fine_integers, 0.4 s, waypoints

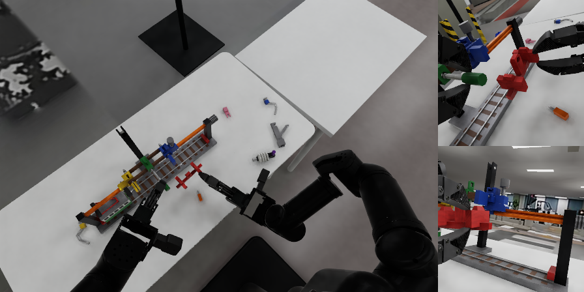R 485 -141 118, 97 26 1, 4 -12 -99, 27. L 539 -11 179, 46 -65 -60, 2 69 -73, 17. Camera 242 6 1053, 28 -27 -92, -69 -72 0
48533,-14109,11791,-13855,9352,-11140,2676,53922,-1070,17926,-2254,24669,-10698,1653

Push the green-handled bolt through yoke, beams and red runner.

52250,-8786,10736,-13385,10650,-10547,0,53932,-1071,17917,-2261,24666,-10701,0
